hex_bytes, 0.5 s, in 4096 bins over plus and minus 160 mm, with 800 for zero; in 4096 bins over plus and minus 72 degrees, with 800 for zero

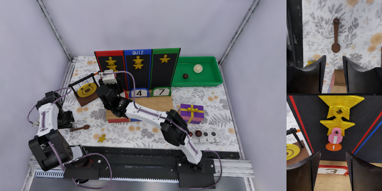R -157 754 532, -7 15 99, 99 -9 9, 54. L -398 901 342, -13 99 -5, -23 2 97, 36. Camera 999, 0 86 51, 100 -1 0

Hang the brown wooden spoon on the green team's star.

7E6AC257E7E07978165B37B980E9E87F78017F6985
